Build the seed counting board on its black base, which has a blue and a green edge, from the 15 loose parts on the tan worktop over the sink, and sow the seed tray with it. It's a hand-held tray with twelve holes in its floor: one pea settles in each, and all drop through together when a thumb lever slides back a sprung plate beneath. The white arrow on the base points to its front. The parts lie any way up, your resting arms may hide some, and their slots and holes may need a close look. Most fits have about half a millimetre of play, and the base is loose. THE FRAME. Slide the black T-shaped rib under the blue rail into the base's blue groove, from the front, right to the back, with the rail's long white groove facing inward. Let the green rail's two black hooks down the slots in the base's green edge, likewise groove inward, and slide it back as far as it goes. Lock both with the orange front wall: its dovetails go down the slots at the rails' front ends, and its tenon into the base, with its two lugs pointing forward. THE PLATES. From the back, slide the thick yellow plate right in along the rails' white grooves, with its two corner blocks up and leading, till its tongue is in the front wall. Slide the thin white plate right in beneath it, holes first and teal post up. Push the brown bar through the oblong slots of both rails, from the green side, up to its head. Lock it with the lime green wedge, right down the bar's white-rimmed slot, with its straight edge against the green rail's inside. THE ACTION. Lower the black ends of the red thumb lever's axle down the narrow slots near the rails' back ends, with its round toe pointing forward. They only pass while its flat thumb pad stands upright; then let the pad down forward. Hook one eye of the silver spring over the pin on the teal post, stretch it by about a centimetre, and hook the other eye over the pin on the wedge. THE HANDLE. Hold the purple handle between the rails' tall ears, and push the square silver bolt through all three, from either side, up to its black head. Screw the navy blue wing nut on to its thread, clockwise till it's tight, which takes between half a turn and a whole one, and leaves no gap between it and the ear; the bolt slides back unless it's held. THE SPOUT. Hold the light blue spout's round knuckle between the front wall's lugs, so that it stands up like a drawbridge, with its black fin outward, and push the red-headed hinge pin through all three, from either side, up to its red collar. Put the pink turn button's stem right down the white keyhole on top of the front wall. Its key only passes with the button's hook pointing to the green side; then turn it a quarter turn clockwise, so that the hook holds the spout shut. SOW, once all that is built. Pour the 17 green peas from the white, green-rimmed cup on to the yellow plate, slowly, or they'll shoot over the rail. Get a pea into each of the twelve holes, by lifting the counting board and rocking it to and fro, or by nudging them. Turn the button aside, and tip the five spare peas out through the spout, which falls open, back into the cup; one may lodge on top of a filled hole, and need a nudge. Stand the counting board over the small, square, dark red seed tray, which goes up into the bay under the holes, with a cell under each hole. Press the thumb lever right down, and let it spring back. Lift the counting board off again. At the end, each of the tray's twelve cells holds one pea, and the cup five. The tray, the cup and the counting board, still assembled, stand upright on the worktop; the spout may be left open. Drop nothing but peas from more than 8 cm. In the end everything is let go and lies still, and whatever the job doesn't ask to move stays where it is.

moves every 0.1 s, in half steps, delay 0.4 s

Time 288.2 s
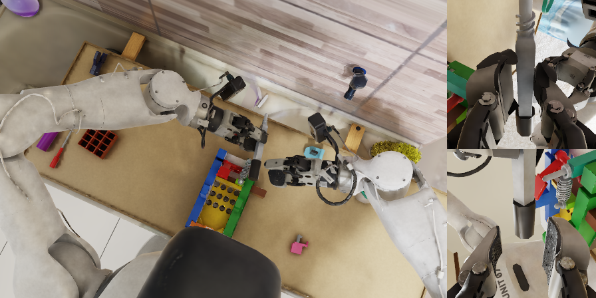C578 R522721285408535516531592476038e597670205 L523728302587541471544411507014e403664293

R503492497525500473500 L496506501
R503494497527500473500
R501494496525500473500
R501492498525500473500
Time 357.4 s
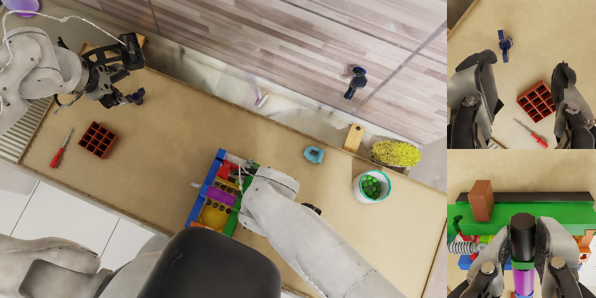C578 R515733263500600501460500408021e560635207 L445716329538591514536499407046e379642256

L495558518487490527500
L498542513491494519500
L499534509495496512500
L498530507496498507500
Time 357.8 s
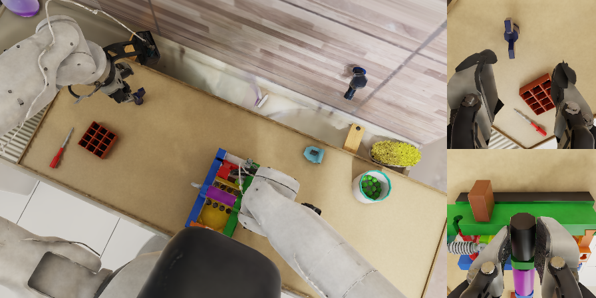C578 R515733263500600501460500408021e560635207 L444726333518598507543499410046e391638265

L499530504496498507500
L499524504497498505500
L501518504497498505500
L501514504
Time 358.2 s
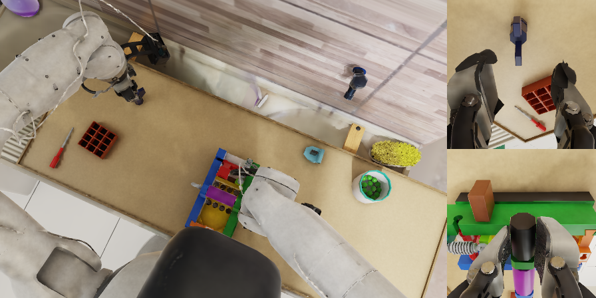C578 R515733263500600501460500408021e560635207 L443734336506600502546499411046e401638272

L501512504
L499512502499498502500
L499510502
L501510502499500504500
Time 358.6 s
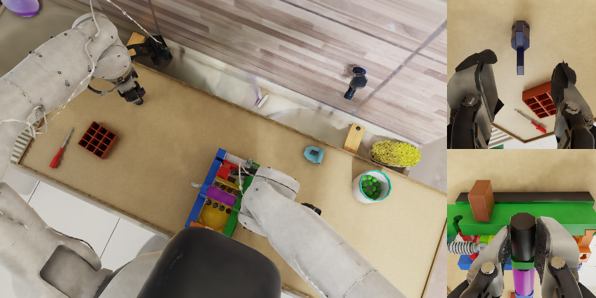C578 R515733263500600501460500408021e560635207 L443739336502600500548499412046e405639275

L501510502
L501506502
hold
hold
